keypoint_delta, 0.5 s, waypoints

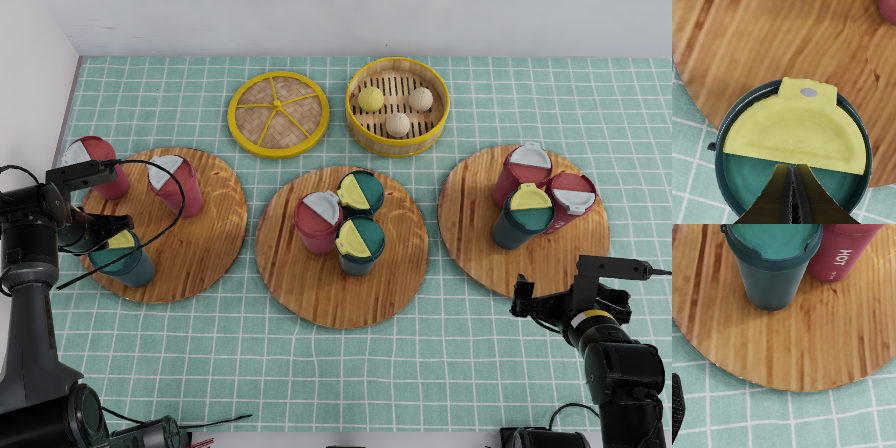R 322 747 217, 11 74 66, 99 -5 -11, 99. L -390 775 303, -7 98 21, 96 1 28, 0. Camera 969, -1 92 39, 100 1 0

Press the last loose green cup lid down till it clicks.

R500500500496500500504500499 L497553512510505469510505468
